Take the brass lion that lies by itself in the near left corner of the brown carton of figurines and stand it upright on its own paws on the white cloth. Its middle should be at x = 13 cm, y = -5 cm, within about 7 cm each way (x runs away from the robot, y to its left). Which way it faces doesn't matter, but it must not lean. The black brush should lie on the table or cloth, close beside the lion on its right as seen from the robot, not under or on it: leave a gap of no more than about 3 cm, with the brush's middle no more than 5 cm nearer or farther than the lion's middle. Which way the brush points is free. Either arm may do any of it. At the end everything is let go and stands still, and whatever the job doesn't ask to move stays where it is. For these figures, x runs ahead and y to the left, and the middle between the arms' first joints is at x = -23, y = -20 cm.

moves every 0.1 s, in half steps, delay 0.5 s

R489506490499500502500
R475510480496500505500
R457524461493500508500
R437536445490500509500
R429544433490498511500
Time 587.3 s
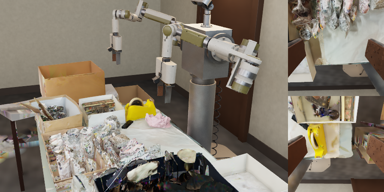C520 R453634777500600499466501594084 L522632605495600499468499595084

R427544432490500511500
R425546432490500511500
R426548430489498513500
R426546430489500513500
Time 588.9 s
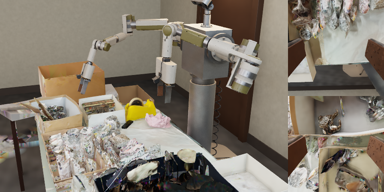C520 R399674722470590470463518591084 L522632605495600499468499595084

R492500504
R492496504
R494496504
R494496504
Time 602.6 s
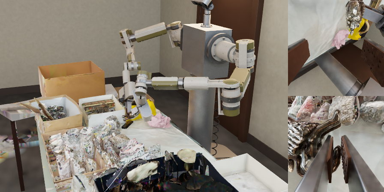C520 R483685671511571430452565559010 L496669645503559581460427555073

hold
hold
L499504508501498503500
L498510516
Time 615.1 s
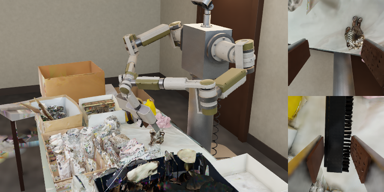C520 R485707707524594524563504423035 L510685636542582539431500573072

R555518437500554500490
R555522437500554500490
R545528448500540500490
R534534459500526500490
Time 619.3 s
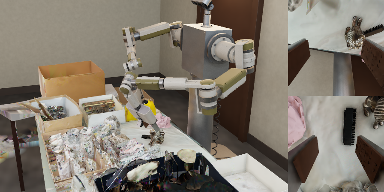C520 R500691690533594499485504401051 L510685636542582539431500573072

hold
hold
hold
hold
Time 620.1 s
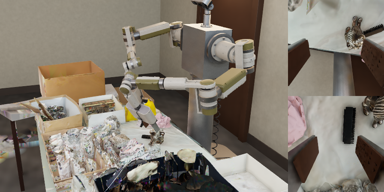C520 R500691690533594499485504401051 L510685636542582539431500573072

hold
hold
hold
hold
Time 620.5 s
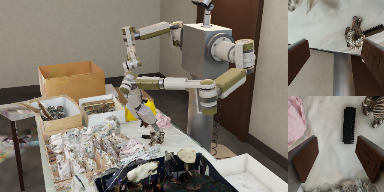C520 R500691690533594499485504401051 L510685636542582539431500573072

done
